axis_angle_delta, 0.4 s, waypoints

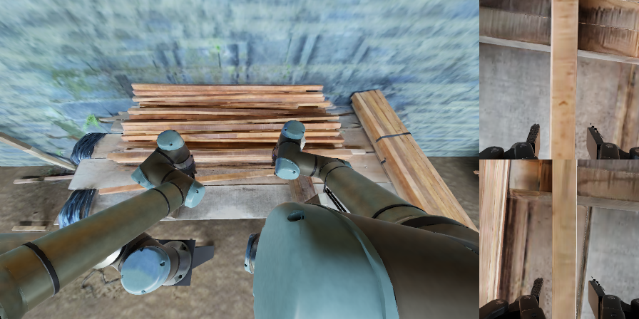R 405 -210 121, -1 0 -100, -99 -12 1, 47. L 358 201 124, 0 0 -100, 99 12 0, 49. Camera 66 -27 826, 49 0 -87, 0 -100 0

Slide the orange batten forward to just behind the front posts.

right position: -0.1 0.0 -3.7; rotation: 0.87 0.45 -0.19 0.2; gripper: 4.7
left position: 0.0 0.0 -3.7; rotation: 0.25 0.47 0.85 0.1; gripper: 4.9
